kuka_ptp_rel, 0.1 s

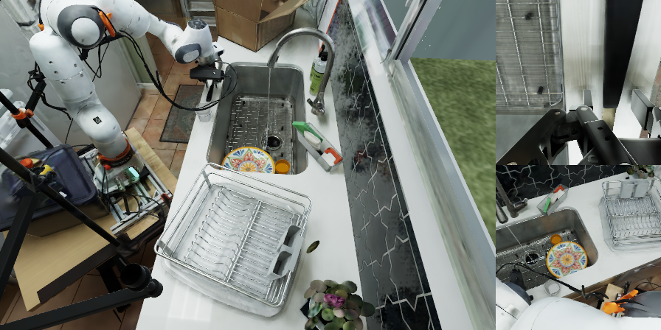R joints 4 2 -1 -135 13 146 -52, -51 541 15, -14 14 -98, -71 -70 0, 45. Camera 889 0 849, -44 36 -82, 64 77 -1

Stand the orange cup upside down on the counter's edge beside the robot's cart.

PTP_REL {A1 -0.08, A2 -1.28, A3 -0.12, A4 0.47, A5 -0.52, A6 -1.74, A7 0.46}
GRIP(45.1)
